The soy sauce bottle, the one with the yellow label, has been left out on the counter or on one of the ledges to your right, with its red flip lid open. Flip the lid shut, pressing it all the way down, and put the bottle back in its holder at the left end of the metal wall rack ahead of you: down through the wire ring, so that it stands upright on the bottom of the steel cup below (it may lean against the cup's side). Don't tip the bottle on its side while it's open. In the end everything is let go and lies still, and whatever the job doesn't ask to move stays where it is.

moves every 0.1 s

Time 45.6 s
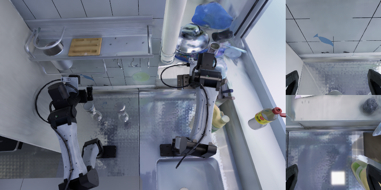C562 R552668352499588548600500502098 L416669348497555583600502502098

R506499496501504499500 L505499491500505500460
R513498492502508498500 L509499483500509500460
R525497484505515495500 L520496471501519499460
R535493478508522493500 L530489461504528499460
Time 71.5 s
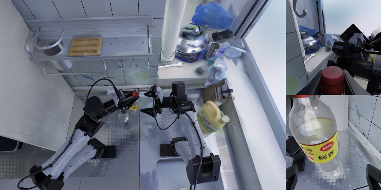C562 R496680330405527512518518597097 L485654331587496549549503413028

R542490492516495503500 L447454491505482494490
R531487498527493504500 L449456499504476494490
R520490501527493502500 L450459506503472494490
R511491503527494501500 L447464513501468494490
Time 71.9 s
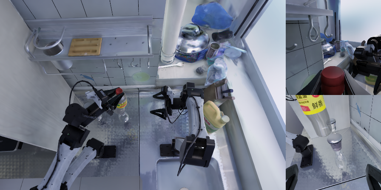C562 R506679329404525510515519597097 L470641328574490566567504426028

R504494505526496500500 L443464514501466495490
R500497501517497500500 L440462512501465495490
R500498499508499501500 L439461510502465496490
R500498499505499501500 L438462509502465496490
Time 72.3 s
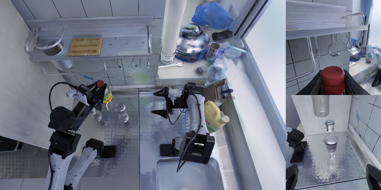C562 R506678330403524511512503599097 L454631331550488586586502450028

R500498500502500502500 L439464509500465497490
L440468511498466498490
L440469512498466499490
L440469510498467499490
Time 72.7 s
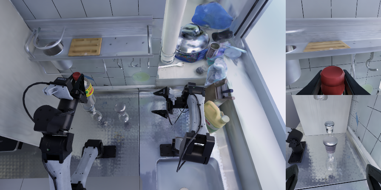C562 R506677330403522511511499599097 L433617333510488599599500490028

L445471508498470500490
L449473506498473500490
L461481505498479500490
L471487504499484500490
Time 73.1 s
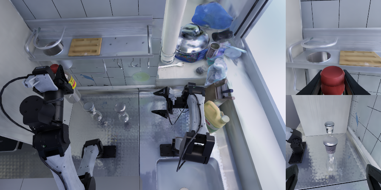C562 R506677330403522511511500599097 L418608334483490598599499517028

L483494503499490500490
L488498501499494501490
L492500501499496501490
L496501501
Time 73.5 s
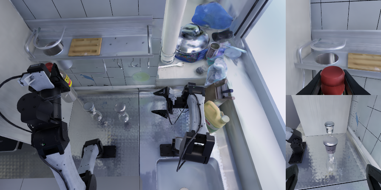C562 R506677330403522511511500599097 L415606334477490597597499523028

L498501502
L498502502
L499502502
L499501502
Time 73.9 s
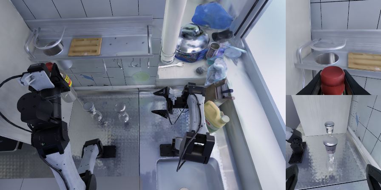C562 R506677330403522511511500599097 L415606334477490597597500523028

L499501501
hold
hold
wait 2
L499487501503499500490
